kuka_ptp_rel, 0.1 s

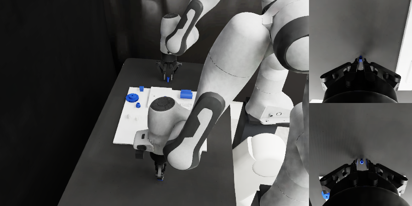R joints -14 19 -6 -140 6 158 18, 453 -426 37, 0 0 -100, -100 -3 0, 29. L joints 1 10 -8 -153 6 163 -59, 412 192 42, 0 0 -100, 3 -100 0, 9. Camera 345 798 880, 11 -76 -64, -99 -15 0

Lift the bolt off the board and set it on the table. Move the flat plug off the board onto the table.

R: PTP_REL {A1 0.01, A2 -0.18, A3 -0.01, A4 -0.23, A5 -0.02, A6 0.07, A7 0.02}
R: GRIP(32.0)
L: PTP_REL {A1 0.00, A2 0.00, A3 0.00, A4 0.00, A5 -0.05, A6 0.00, A7 0.00}
L: GRIP(0.1)
